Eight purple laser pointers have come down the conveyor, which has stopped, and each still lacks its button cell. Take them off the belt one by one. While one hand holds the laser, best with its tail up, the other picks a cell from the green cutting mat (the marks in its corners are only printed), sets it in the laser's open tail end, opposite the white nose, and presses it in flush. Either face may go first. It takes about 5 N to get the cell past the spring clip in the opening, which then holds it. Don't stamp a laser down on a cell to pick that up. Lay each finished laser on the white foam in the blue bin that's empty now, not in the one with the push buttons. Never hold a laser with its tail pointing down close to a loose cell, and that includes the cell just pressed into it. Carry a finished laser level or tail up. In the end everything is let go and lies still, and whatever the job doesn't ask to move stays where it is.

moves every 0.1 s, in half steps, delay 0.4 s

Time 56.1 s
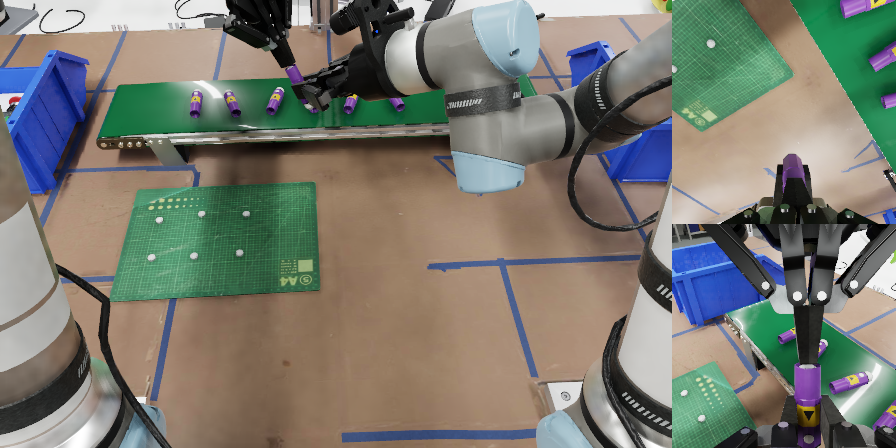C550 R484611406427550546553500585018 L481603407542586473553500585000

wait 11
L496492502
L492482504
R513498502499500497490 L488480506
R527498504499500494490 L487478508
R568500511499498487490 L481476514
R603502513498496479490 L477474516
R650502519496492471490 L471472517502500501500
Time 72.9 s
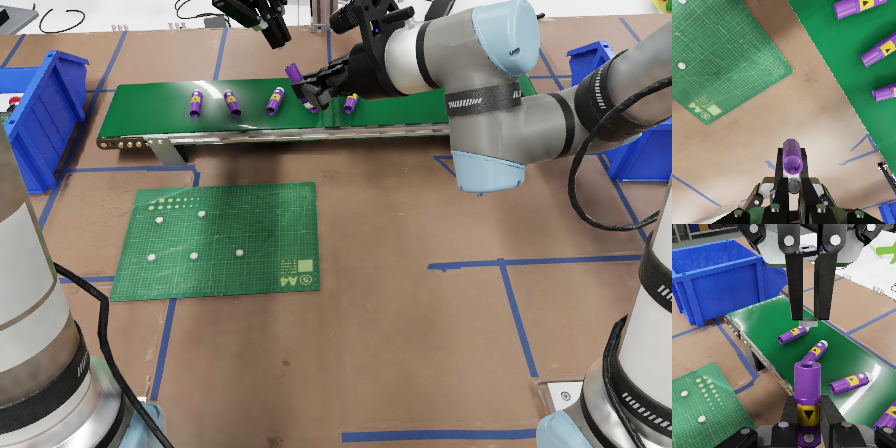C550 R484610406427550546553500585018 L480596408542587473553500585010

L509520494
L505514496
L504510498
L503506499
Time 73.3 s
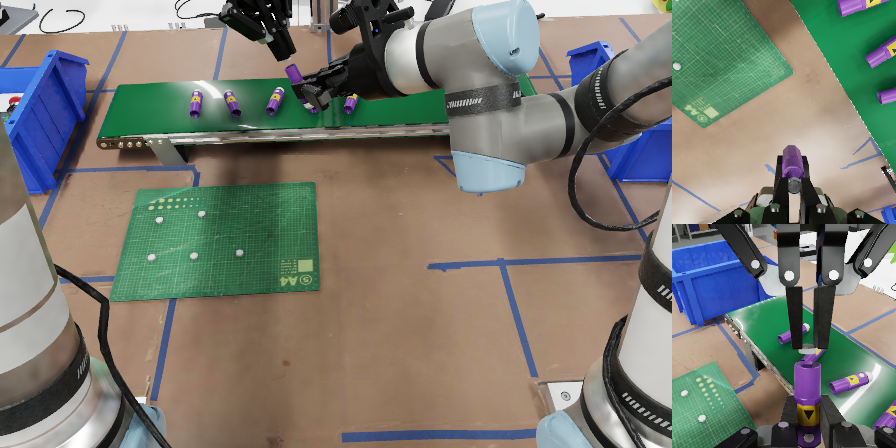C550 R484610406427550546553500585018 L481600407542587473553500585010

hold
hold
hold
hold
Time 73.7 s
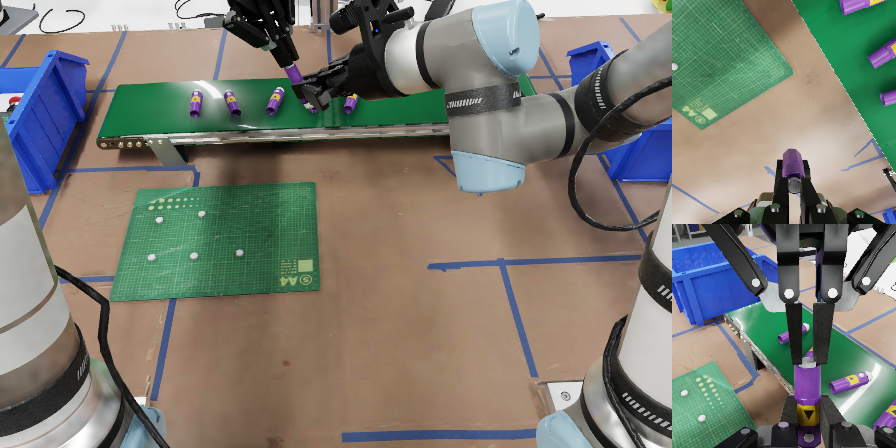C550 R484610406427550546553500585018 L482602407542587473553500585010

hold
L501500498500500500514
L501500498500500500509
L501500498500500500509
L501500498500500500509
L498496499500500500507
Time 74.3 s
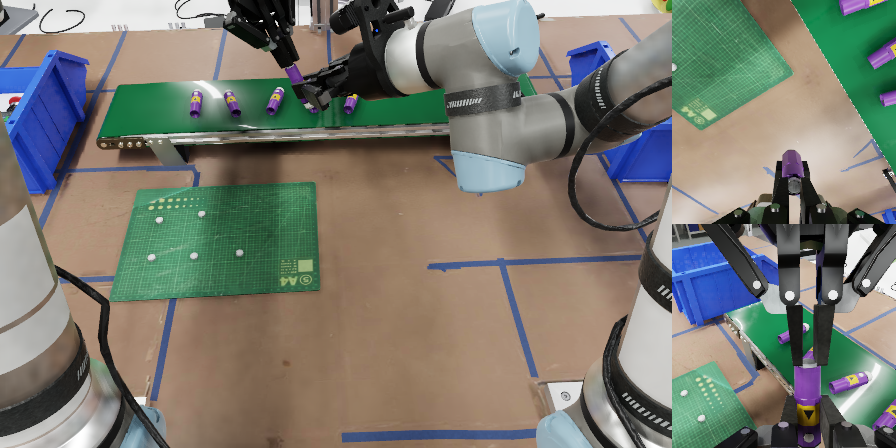C550 R484610406427550546553500584018 L482602407542587473553500585010

L494488501
L489488505
L484488509
L486490510500500500481
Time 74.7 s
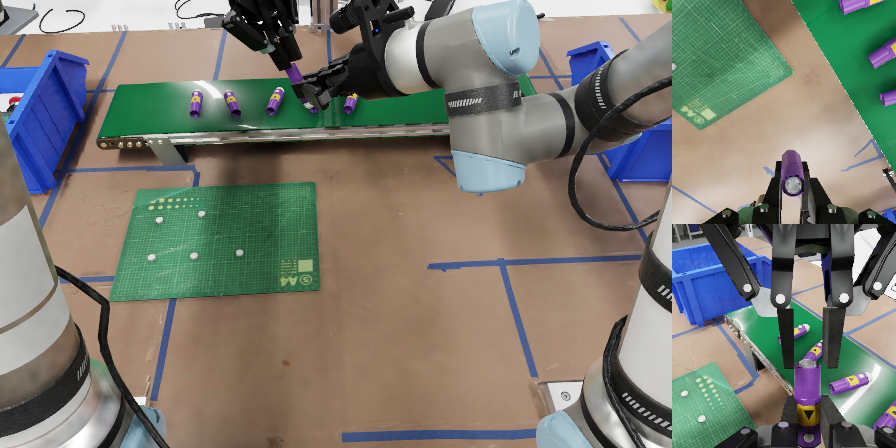C550 R484610406427550546553500585018 L482602407542587473553500585020

L489494509500500500481
L494498505500500500481
L498504503
L499508502500500500490
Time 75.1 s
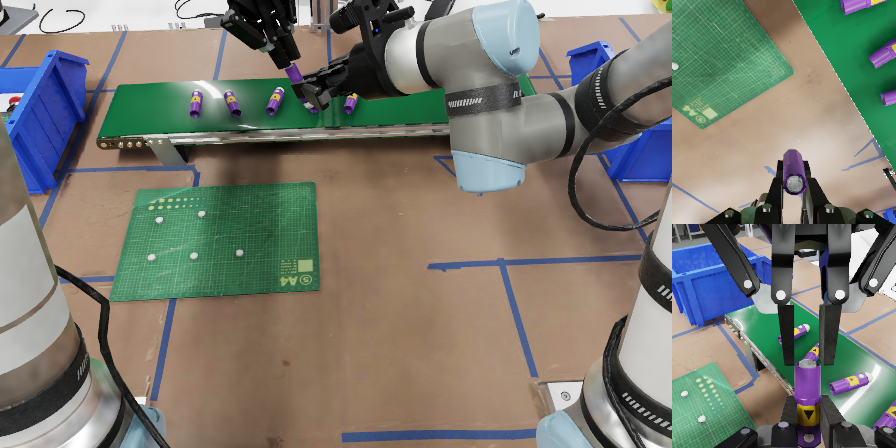C550 R484610406427550546553500585018 L482601407542587473553500585019

L502510501
L503512499
L504512498
L504510498
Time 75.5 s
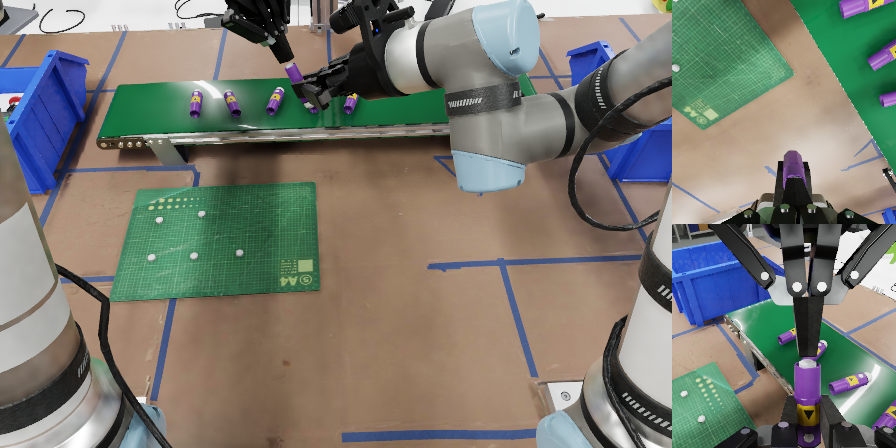C550 R484610406427550546553500585018 L481601408542586473553500585000

L502508497
L501504498
hold
hold
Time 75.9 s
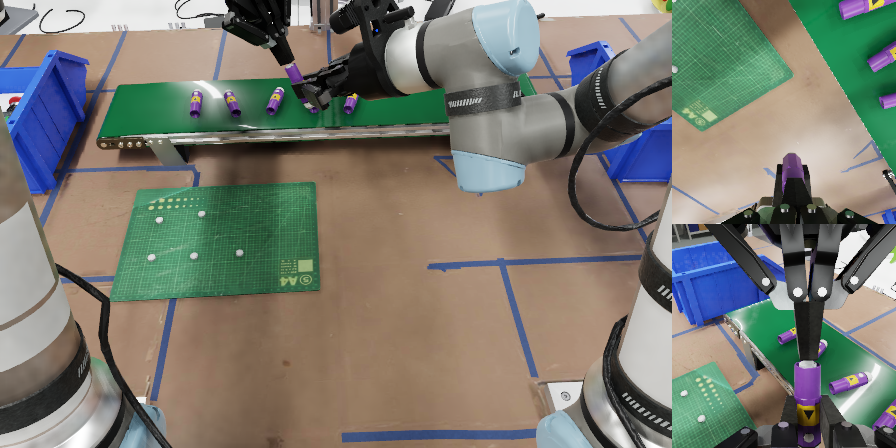C550 R484610406427550546553500584018 L481602408542587473553500585000

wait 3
L496492502
L492482504
R512498504501500498490 L488480506
R527500507499498494490 L486478510
R566502514497496486490 L478474514
R600506520496494478490 L471470517
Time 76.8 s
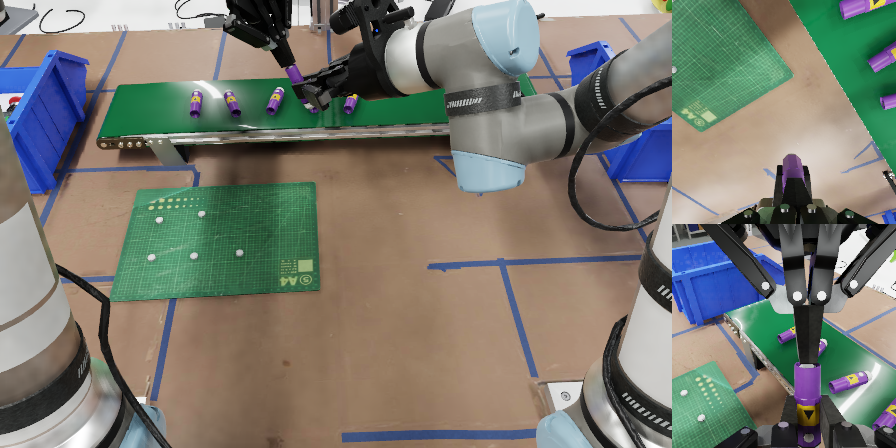C550 R484610406427550546554500584018 L481603407542587473553500585000

R647506531494492467490 L464472517503500502500
R682508536493490461490 L459474513
R707508541492486455490 L456488504505500506500
R722508541491484453490 L454500493508500510500
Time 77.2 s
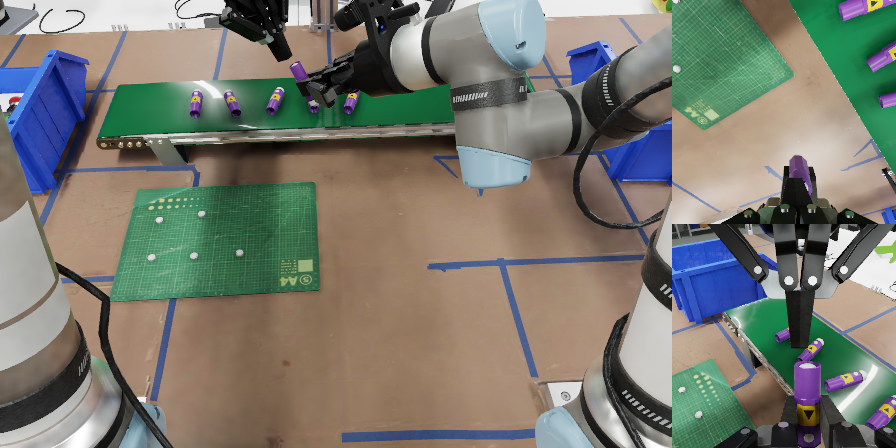C550 R487610407428552546553499585018 L480600408542586473553501585000

R731504543490482452490 L450518480511500515500
R733504542488482450490 L447536468514500519500
R736504542487480452490 L439552455516500523500
R736504542487480452490 L431562445518500527500
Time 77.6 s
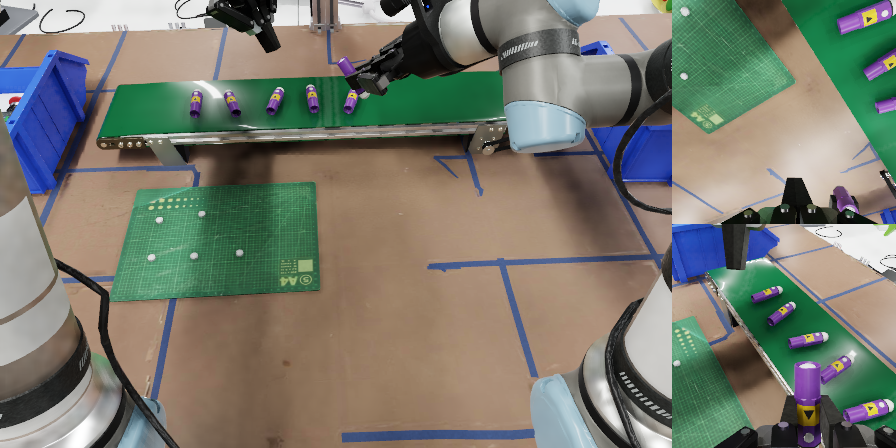C550 R507610412435563542548493587018 L476598409541587474553500585000

R737504540484478453490 L424572438520500531500
R737502540484478453490 L420578433521500534500
R737502540484476453490 L418582432522500535500
R737504540483476454490 L420586430522500535500
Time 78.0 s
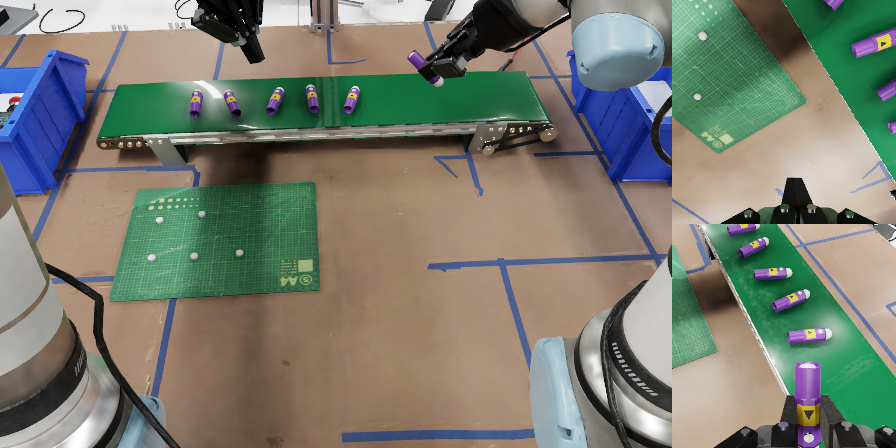C550 R535611418446577535540487591018 L470602406535591478554500584000

R738504543481476453490 L423592432522500532500
R738504543480476455490 L426596434520500531500
R738504543479476456490 L433604442518500527500
R738504543479474456490 L440608446516500526500
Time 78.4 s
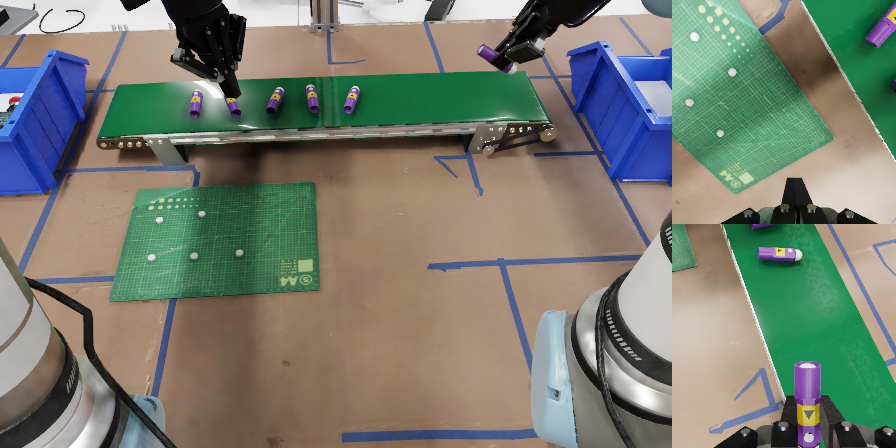C550 R563611423460588526528485595018 L461611398522596486554500584000

R735510540478474458490 L452608457512500521500
R732516541477474460490 L461606466510500517500
R704548536479478464490 L471598475508500513500
R678576531480482469490 L479590481506500509500
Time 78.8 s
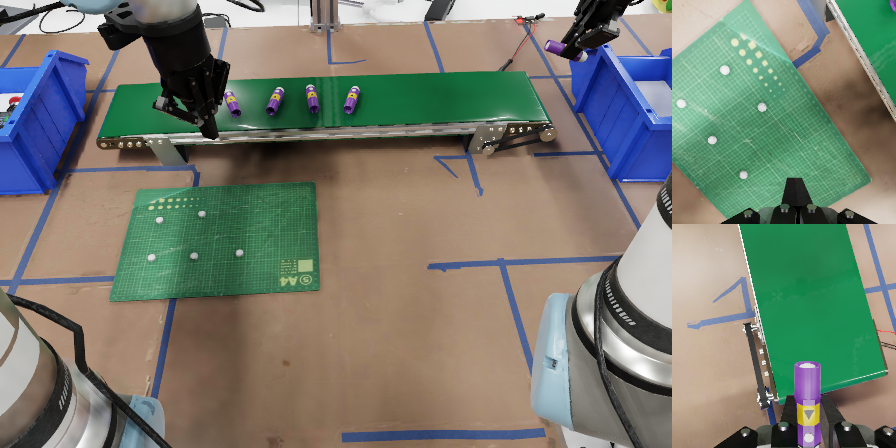C550 R592611429476596516516488598018 L452623390510599494554500584000

R631624522484486477490 L486578488504500505500
R592662515489490485490 L491566492
R556678507492494490490 L493550495
R532682500496496495490 L495536497
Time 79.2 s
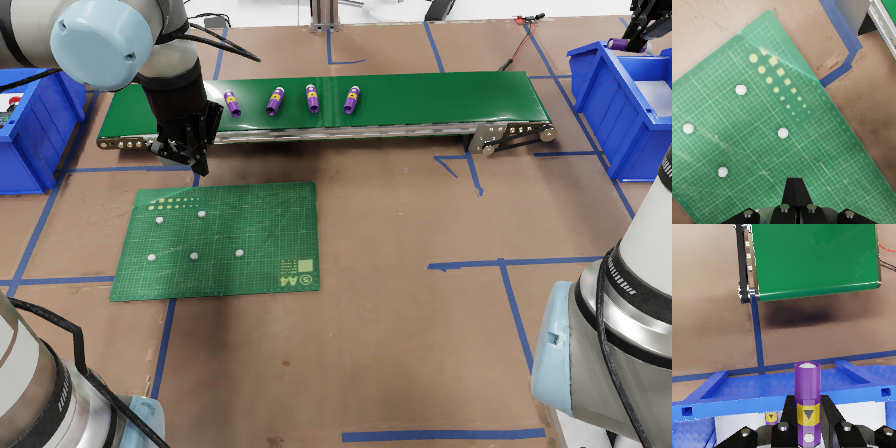C550 R619614435492599506504494600018 L447636386502600498554500584000

R515656496 L496522499
R508630496 L497514501
R505598493 L497508501
R502574494 L497504501
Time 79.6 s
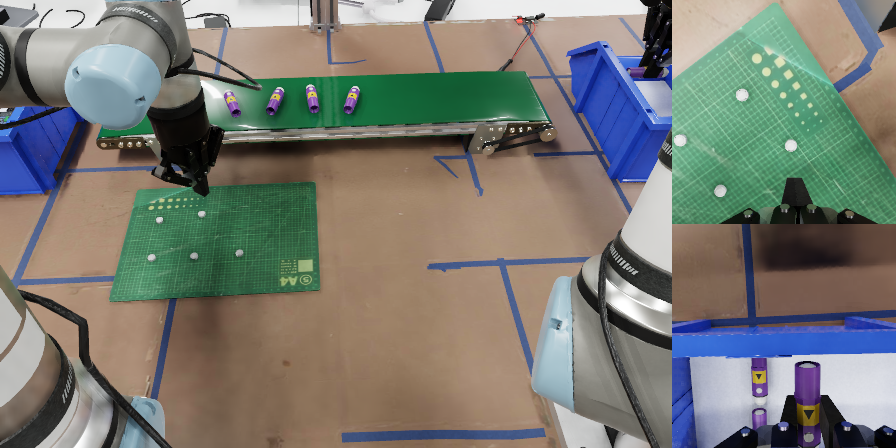C550 R631630438499600501499499600018 L446644384501600500554500584000

R502550494
R502532494
R502520494497502501515 L497500501500500500526
R502512494497502501515 L499500502500500500526
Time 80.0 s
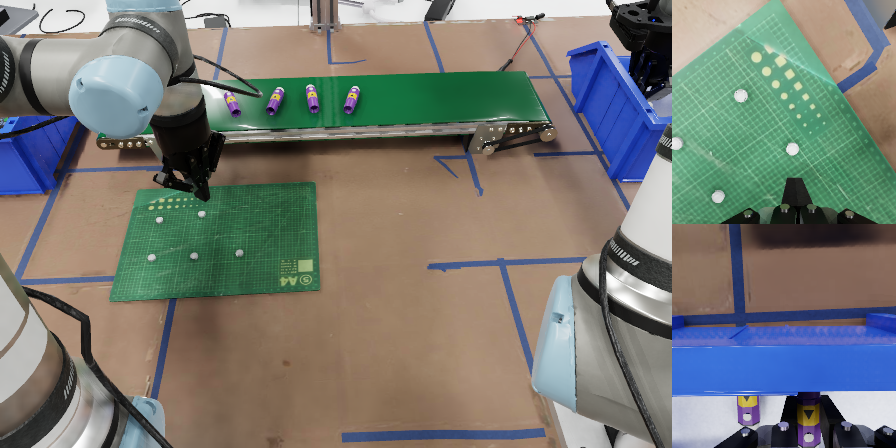C550 R633646438500600501498499600018 L446646384500600500554500584000

R501506496497502501515 L499500502500500500526
R501502496497500501515 L499500502500500500526
R499500497498500499509 L499498502500500500516
hold
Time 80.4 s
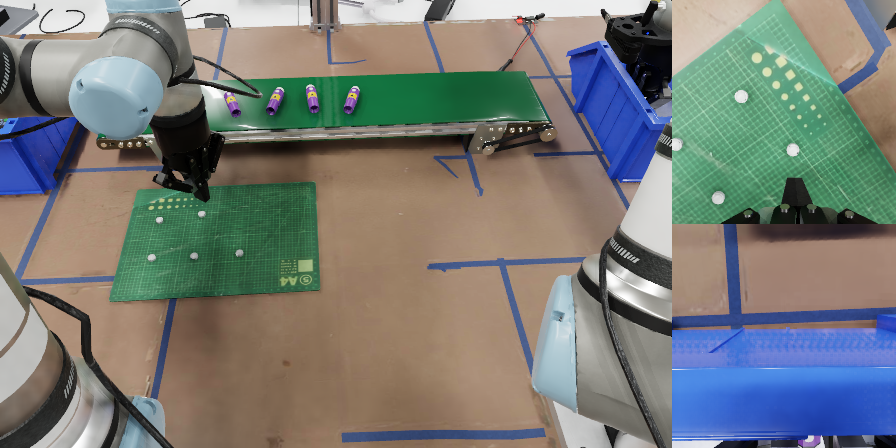C550 R633651437500600501498499600018 L445646384500600500554500584000

hold
R499496502
R498496503
R498496503
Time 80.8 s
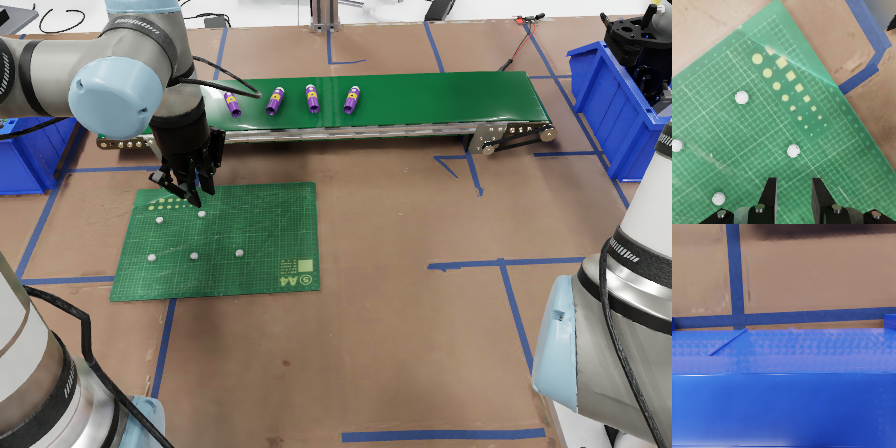C550 R633652437500600500499500600033 L445646384500600500554500584026

R501496503
hold
hold
hold
hold
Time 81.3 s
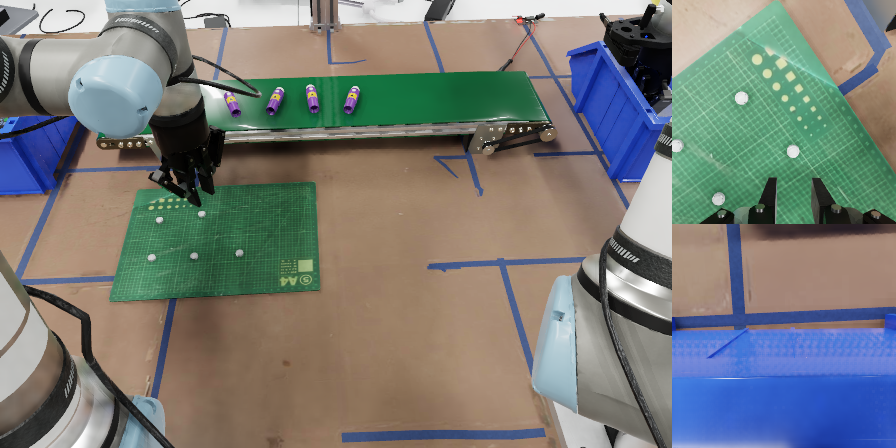C550 R633652437500600500499500600033 L445646384500600500554500584026

hold
R500486500
R500470500
R500426500
R498384499
R491342499499498502500
R481310499499494502500
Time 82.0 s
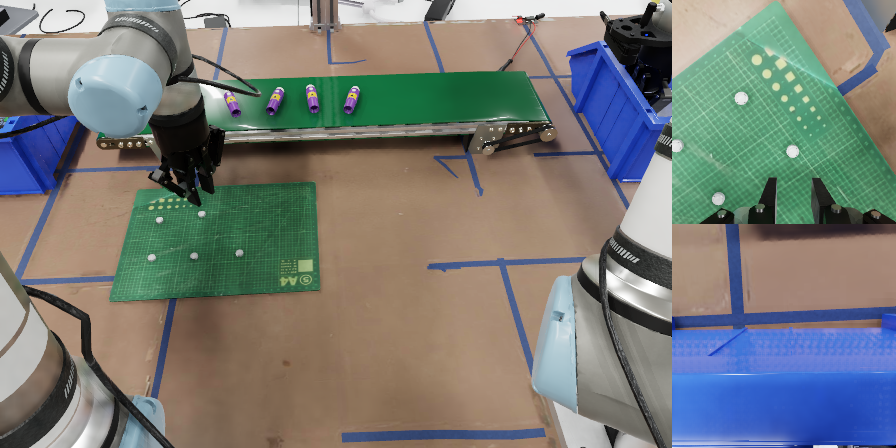C550 R633651437501600500499500600033 L445646385500600500554500584026

R448318501499484502500
R416336503500476500500
R365386506500460500500
R323430509500448500500
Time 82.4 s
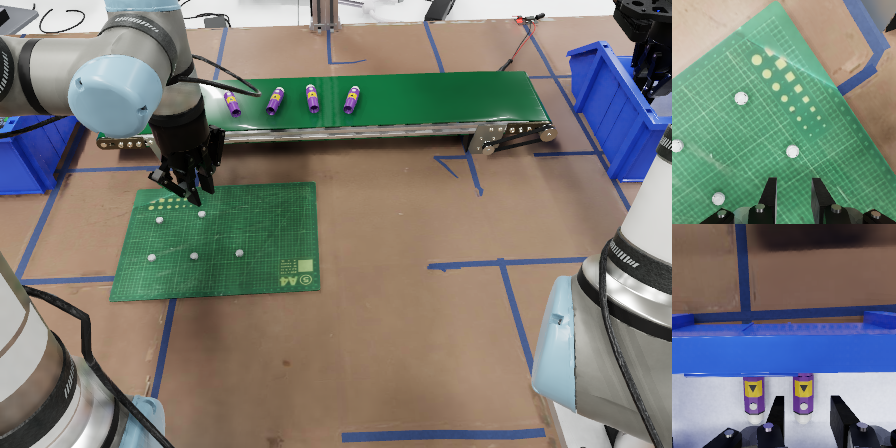C550 R633639437500600500499500600033 L445646385500600500554500584026

R291470511500438500500
R271496512500432500500
R258510513500428500500
R252520511500426500500
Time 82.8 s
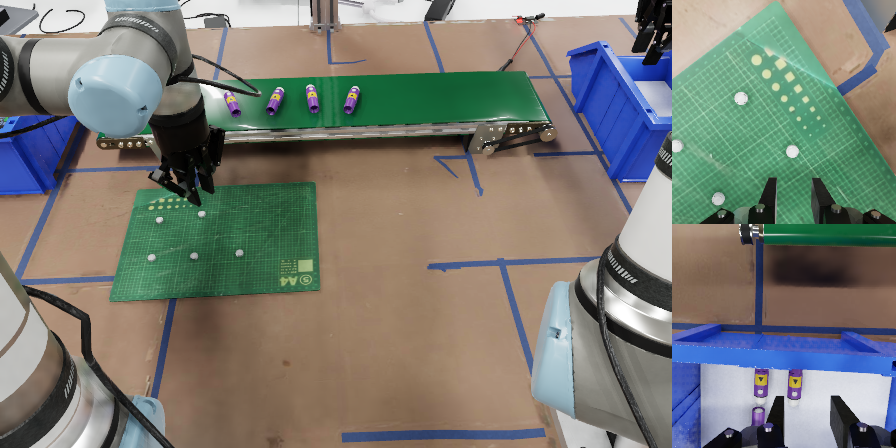C550 R624619438500600500489500599033 L445646385500600500554500584026

R249524511500426500500
R249528511498424499500
R251528513500424500500
R250528514498424499500
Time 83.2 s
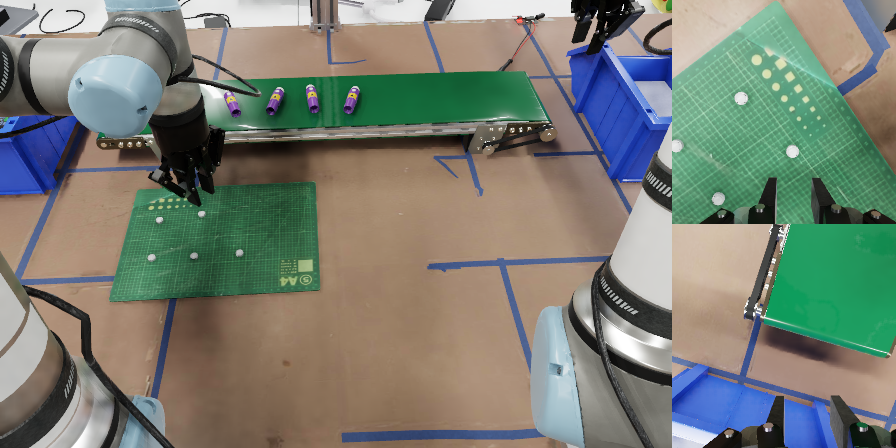C550 R597616440500600500463500593033 L445646385500600500554500584026

R248528513500426500500
R248528513500426500500
R253528512498426499500
R257528510498428499500
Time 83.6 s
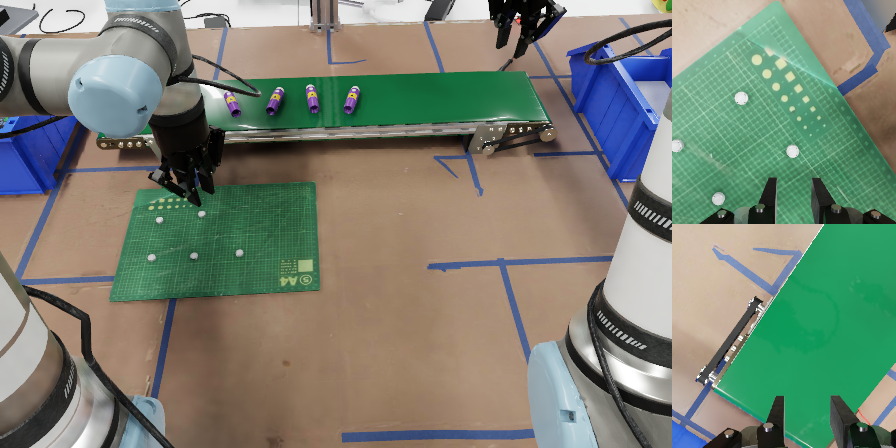C550 R567619442500600500436500576033 L445646384500600500554500584026

R285524509498436499500
R309522506498442499500
R353518505500456500500
R388516503500468500500
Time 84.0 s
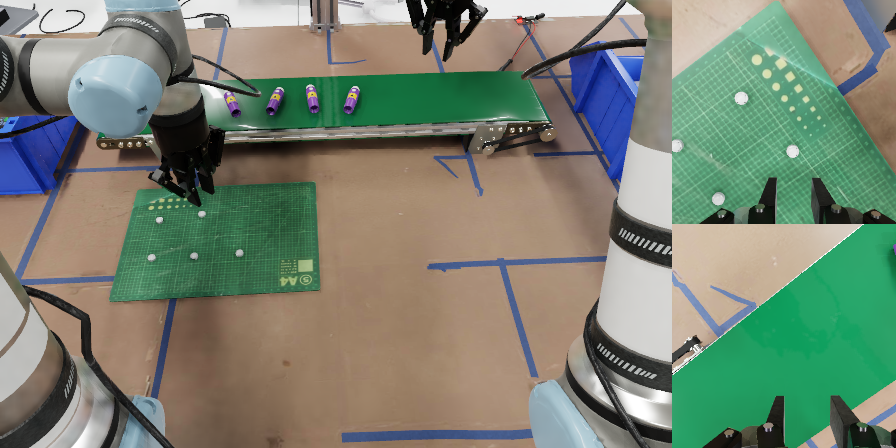C550 R537622444500600501415500553033 L445646384500600500554500584026

R430512500500480500500
R458510500498488499500
R478508500498494499500
R489506498
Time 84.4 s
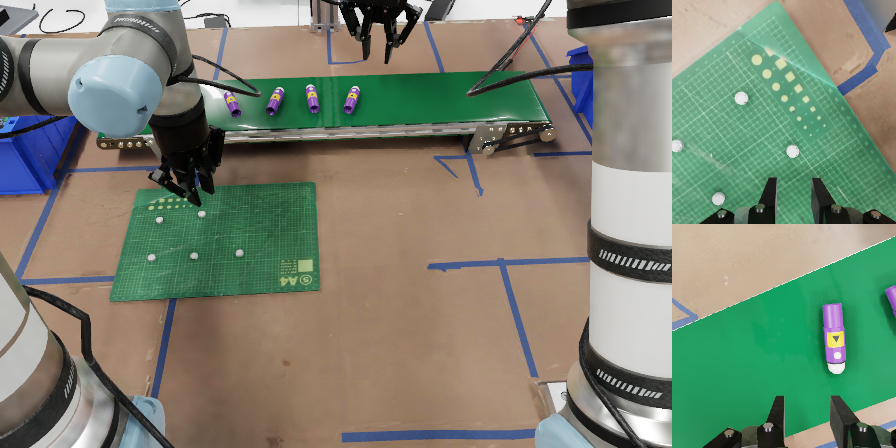C550 R514624445500600500405500531033 L445646384500600500554500584026

R494504498
R497504498
R498504499
hold
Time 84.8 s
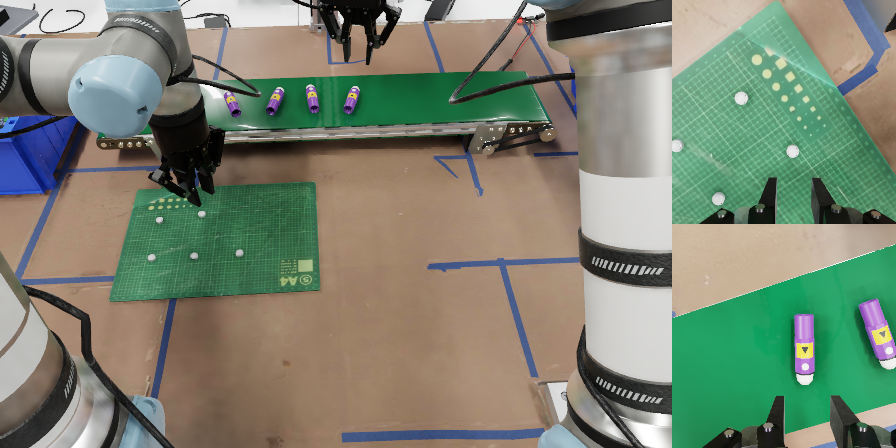C550 R507625445500600500403500525033 L445646384500600500554500584026

hold
hold
hold
hold
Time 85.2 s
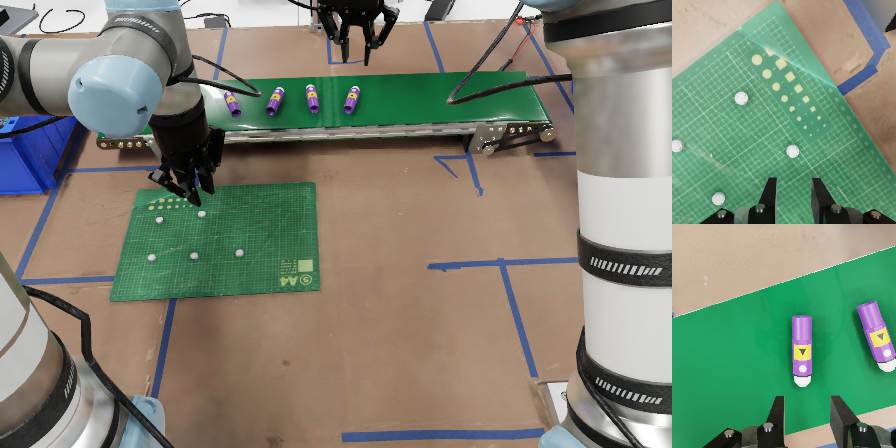C550 R507625445500600500403500524033 L445646384500600500554500584026

hold
R500510493 L499510502
R497520486 L495520504
R493544471500498500500 L488540506
R487564459 L484556509
R488570460 L484558509
R489570466 L487554508
R493560475 L491544506
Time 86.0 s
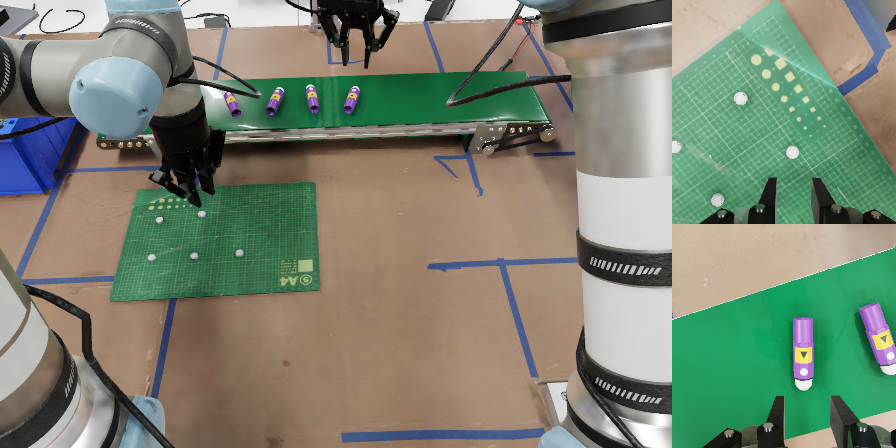C550 R507627445500600500403500524033 L445647385500600500554500584026

R494552484 L493538503
R497540491 L496526502
R499526494 L497516501
R499516497 L497510501
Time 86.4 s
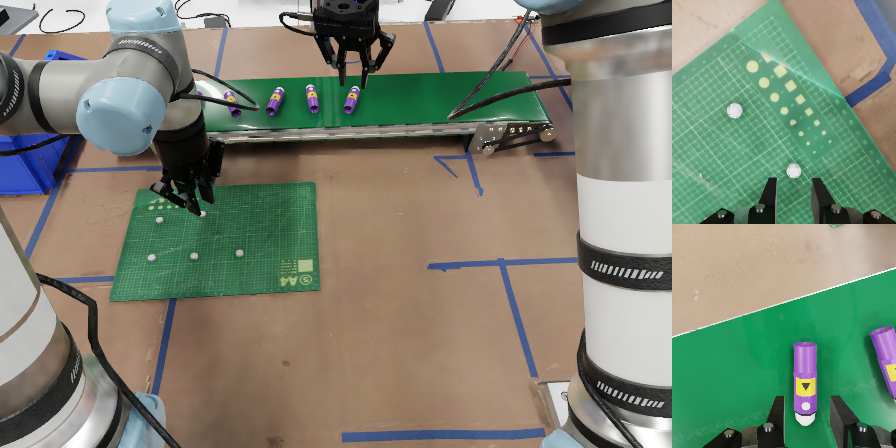C550 R505635440500600500403500523033 L443653386500600500554500584026

R499508497 L498504499
R499504497
hold
hold
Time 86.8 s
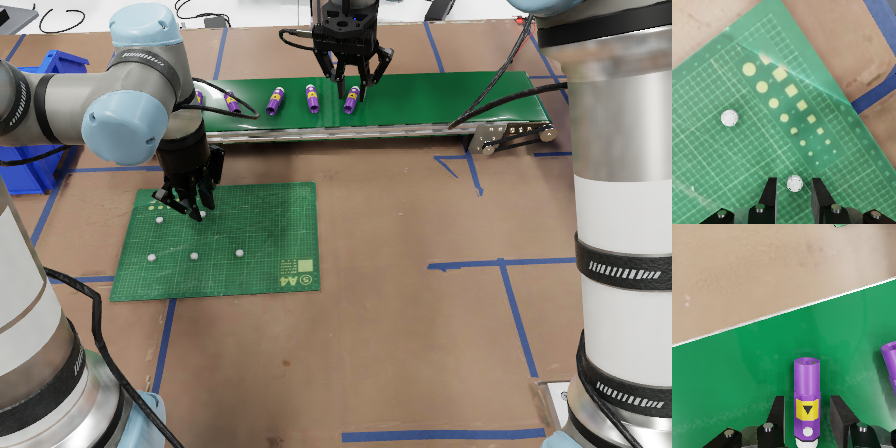C550 R505640439500600500403500523033 L443657386500600500554500584026

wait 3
R499500502500500500468 L501500503500500500474
R499498502500500500468 L502500501500500500474
R499498502500500500468 L502500501500500500474
R501498503
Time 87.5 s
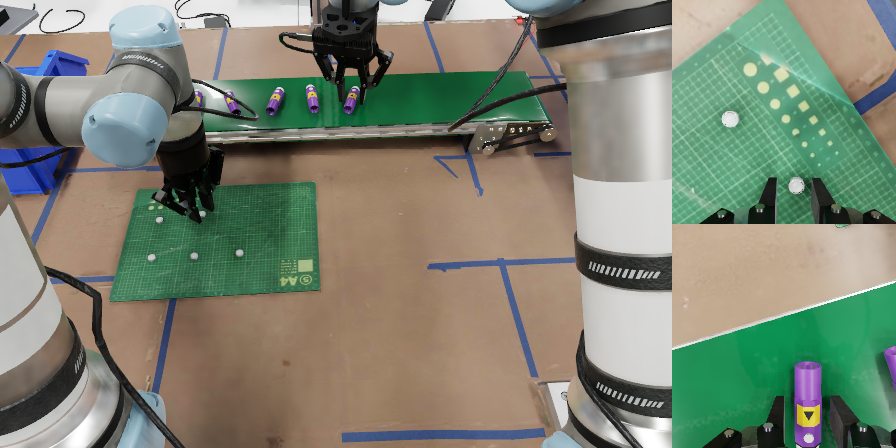C550 R505640438500600500403500523033 L443657386500600500554500584026

R502500501500500500482 L502500501500500500484
R500500500500500500483 L501500503500500500490
R500486500500500500483 L500488500500500500490
R500470500500500500483 L500478500500500500490
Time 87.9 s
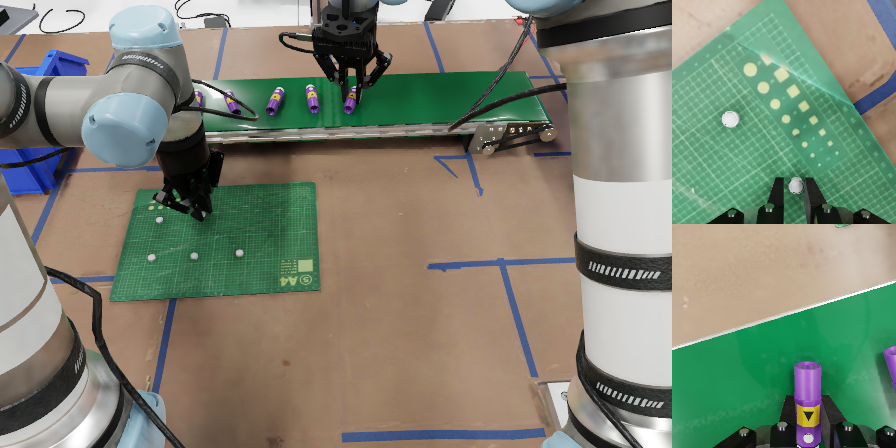C550 R505640439500600500403500523018 L443657386500600500554500584013

R499430497500504500490 L500444500
R497390493502510501490 L500414500
R491384482502530501490 L504372505
R483388471502550501490 L509340508498500496490
R472410452503584509490 L522318520494500491490
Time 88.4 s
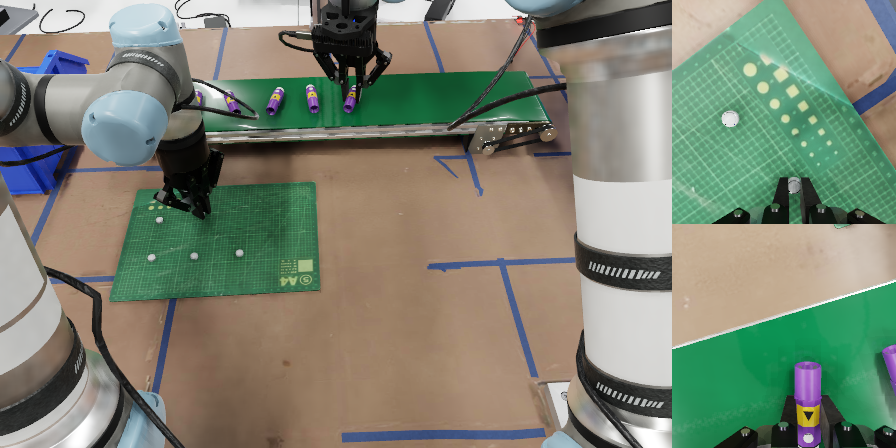C550 R505639439500600499403501523018 L443657386500600499554500584010

R464432436506610516490 L533306530491500484490
R455448425509628533490 L551306545486500478490
R450458417510638548490 L566310560483500471490
R447462415511638568490 L581320576478500465490
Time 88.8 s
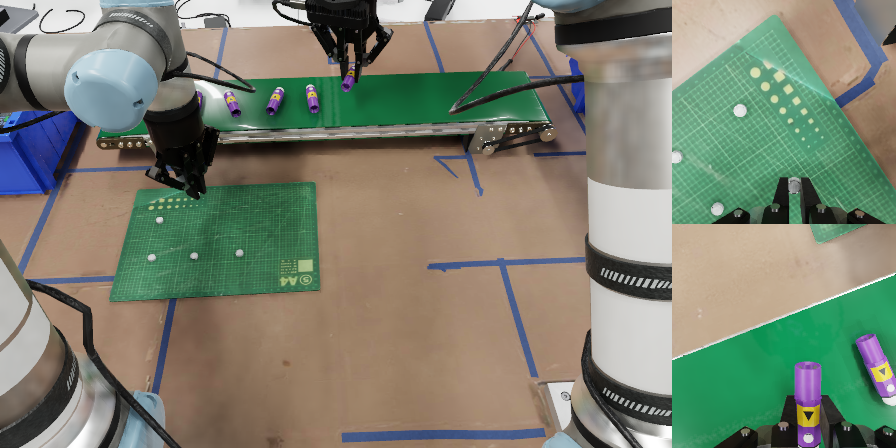C550 R504627437500600500406500534018 L443643387501600499554500584010

R447464415511634583490 L592330588475500459490
R449464416508626598490 L601344594472500456490
R449464416504620607490 L604354596471498453490
R450462417495610616490 L605380584472498456490
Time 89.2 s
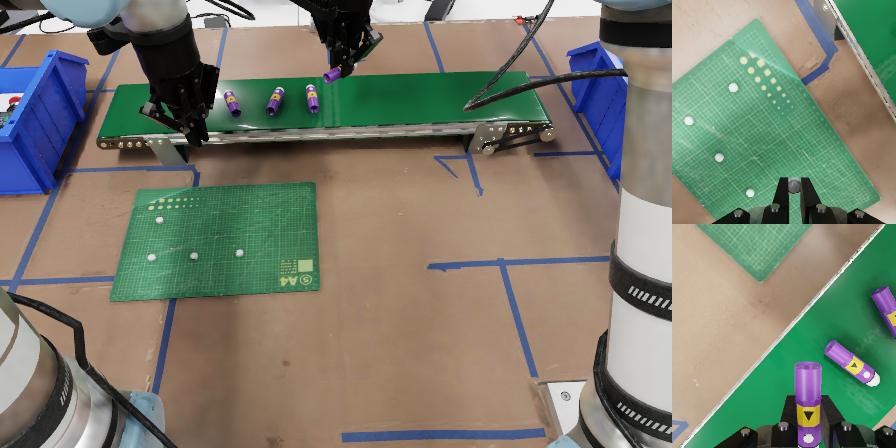C550 R499620429490599506434489575018 L449621392509599494554500584010

R451462415488602623490 L606402571474498460490
R455462420484586618490 L601444543480500469490
R462464425482572611490 L600476520485500475490
R472470439483552588490 L580500504491500484490
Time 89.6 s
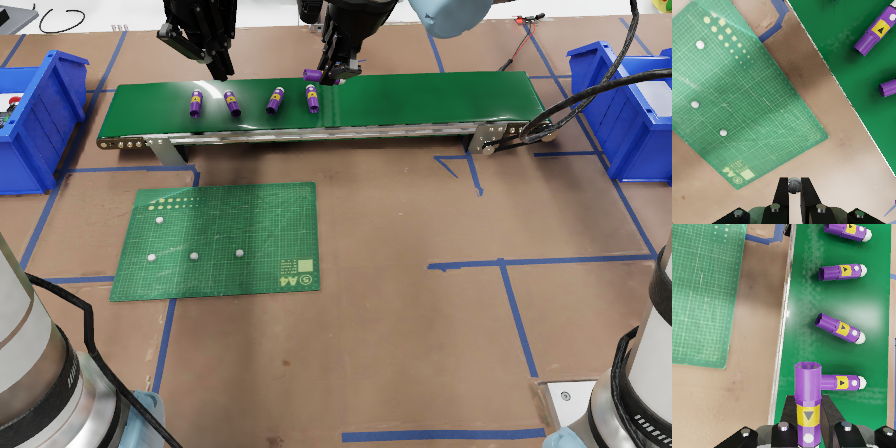C550 R492616420461589524491470595018 L461601403526595483554500584010

R478478451484536569490 L562514494494500491490
R487486466489520544490 L540514491
R493492478493512527490 L523510494
R496496488497506515490 L512508494
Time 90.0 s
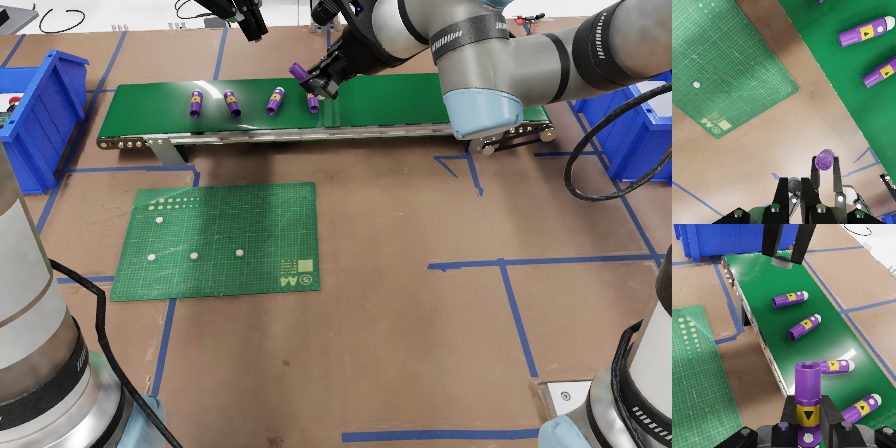C550 R486612411436565541541483590018 L473593409540588475554500584010

R500498493498502506490 L505506496
R501500496 L502504497
L501504498
hold
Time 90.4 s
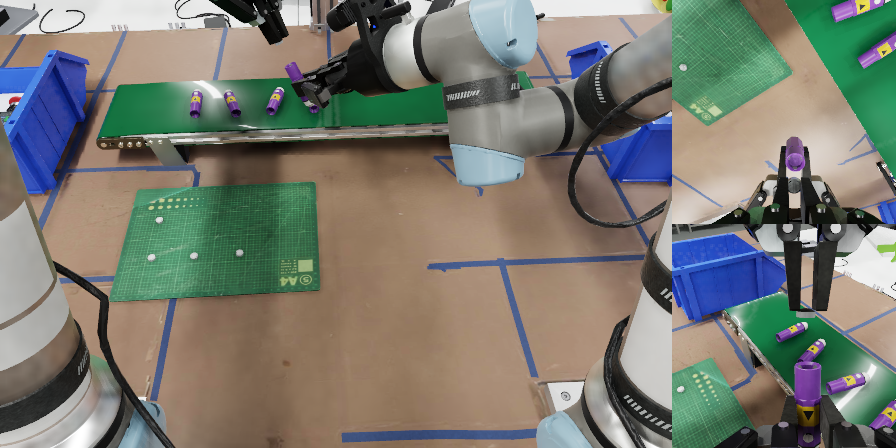C550 R484610407428551546553498585018 L479594409542587473554500584010

hold
hold
hold
hold
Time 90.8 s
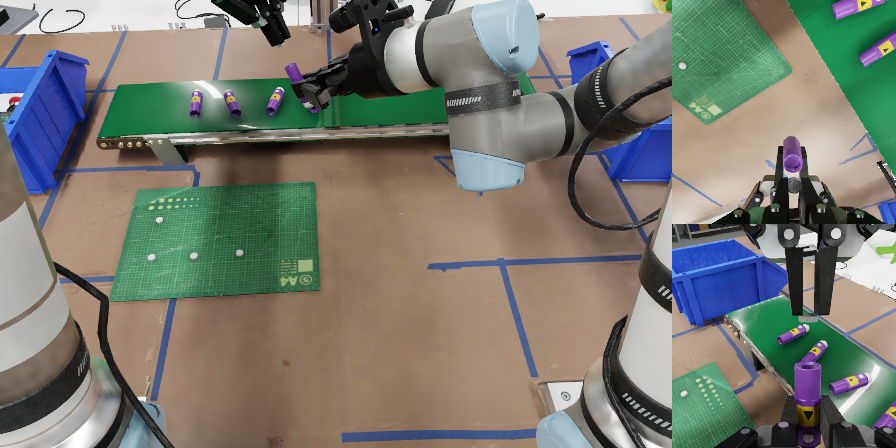C550 R484610406427550546553500585018 L480594409542587473554500584010

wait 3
L504510498
L506520495
L510530492
L514538490
L514534490
L513530492
L512524494
L509520494
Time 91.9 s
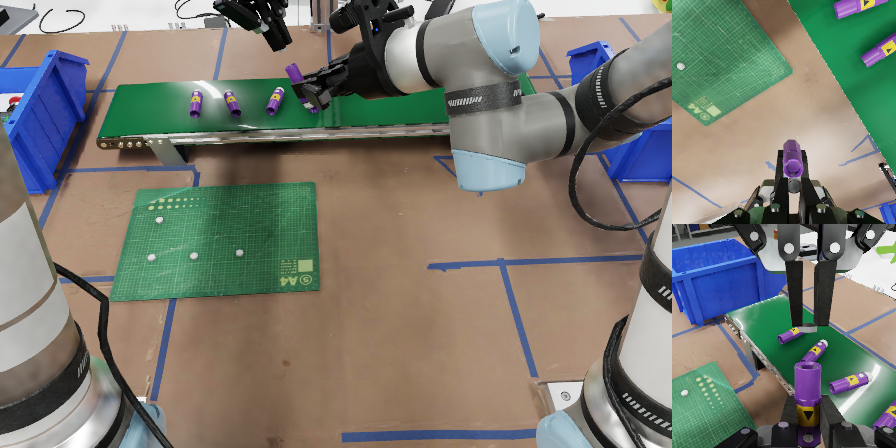C550 R484610406427550546553500585018 L480597408542587473554500584010

L508516496
L505510496
L504506498
hold
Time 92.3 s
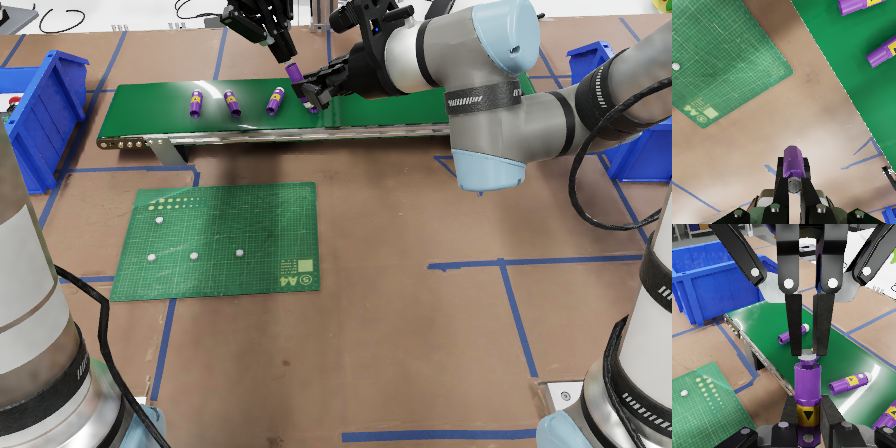C550 R484610406427550546553500585018 L482600407542587473554500584010

hold
hold
hold
hold
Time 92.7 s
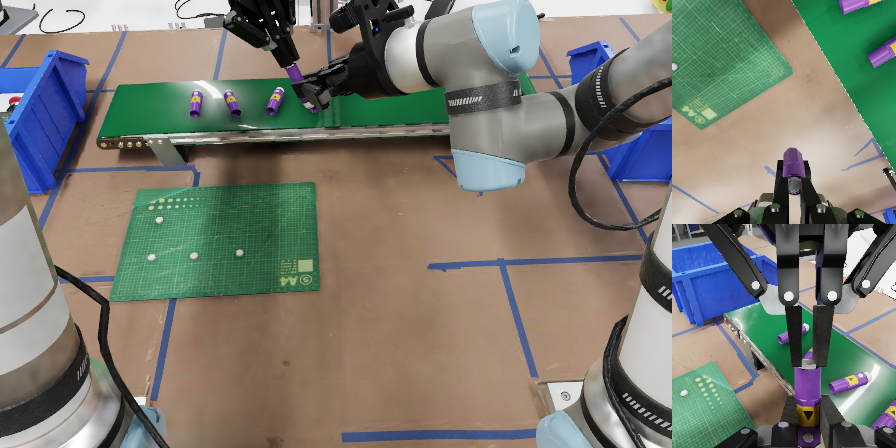C550 R484610406427550546553500585018 L482602407542587473553500584010

L501502498500500500514
L501502498500500500509
L501502498500500500509
L501500498500500500509
L498496499500500500507
L494490501
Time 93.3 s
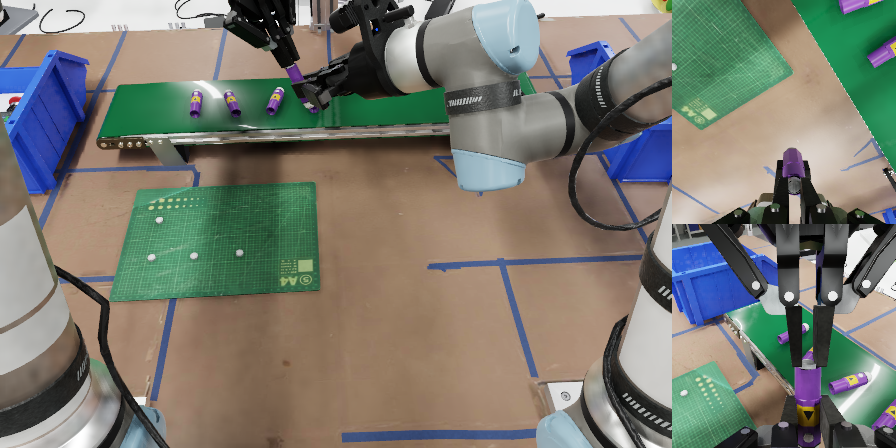C550 R484610406427550546553500585018 L482602407542587473553500585010

L491488506
L486488510
L488490511500500500481
L490494508500500500481
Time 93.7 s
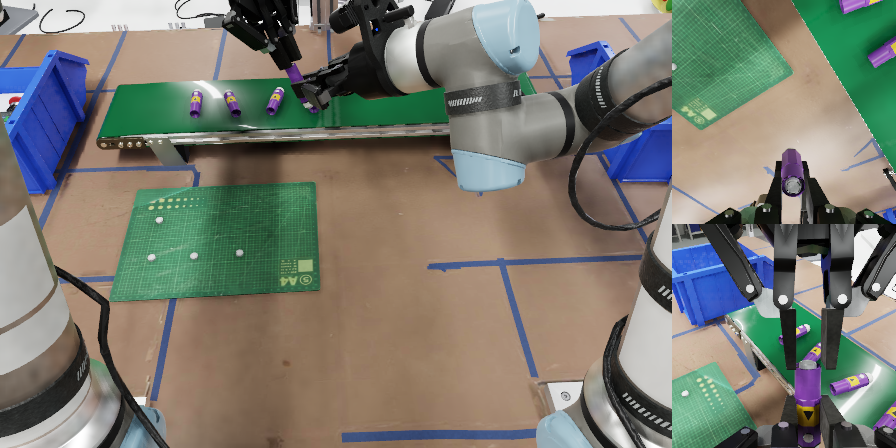C550 R484610406427550546553500585018 L482602407542587473553500585019

L494500505500500500481
L498504503
L500506500500500500490
L503510499
